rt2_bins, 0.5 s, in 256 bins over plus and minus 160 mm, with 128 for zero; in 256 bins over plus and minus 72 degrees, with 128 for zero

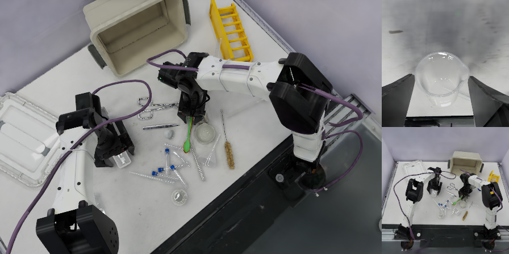R 318 -128 33, -4 4 -100, 75 66 0, 25. L 367 120 22, -8 1 -100, -16 -99 0, 68. Camera 149 5 791, 19 -15 -97, -64 -77 -1

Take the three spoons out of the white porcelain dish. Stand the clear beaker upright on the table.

0 127 128 120 129 128 128 188 128 128 129 128 128 128 71
